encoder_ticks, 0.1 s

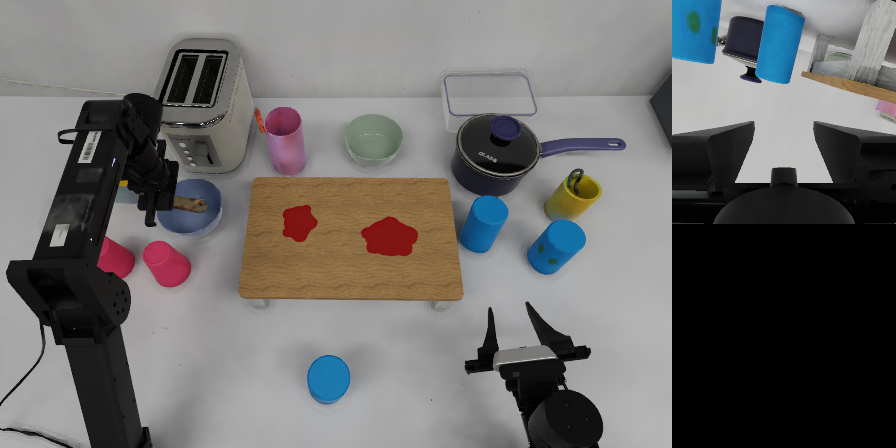R joints 20 4 8 -14 17 -13, 234 -277 139, 99 4 -17, -9 96 -26, 53. L joints 2 133 133 -85 -3 -90, 465 320 100, 8 6 -100, -100 -3 -8, 24. Camera 43 -12 789, 47 1 -88, 1 -100 -1
2272,2092,2140,1893,2236,1904,53,2067,3563,3562,1079,2012,1020,24

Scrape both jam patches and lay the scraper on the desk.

2344,2106,2161,1870,2294,1909,52,2058,3519,3538,1062,2027,1025,0
